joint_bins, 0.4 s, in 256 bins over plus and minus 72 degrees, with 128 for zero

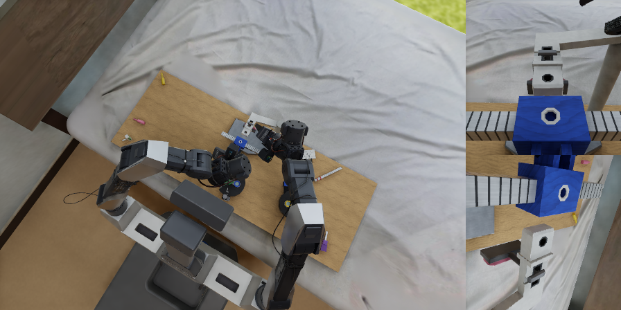R joints 31 115 -110 26 18 -147, 456 -20 341, 37 69 -62, -17 71 69, 34. L joints -59 114 -91 24 50 -40, 360 21 294, 71 2 -71, 3 -100 0, 22. Camera 148 -81 1229, 20 11 -97, 49 -87 0

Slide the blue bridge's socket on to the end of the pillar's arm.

128 128 128 128 128 128 86 131 128 129 123 126 132 0
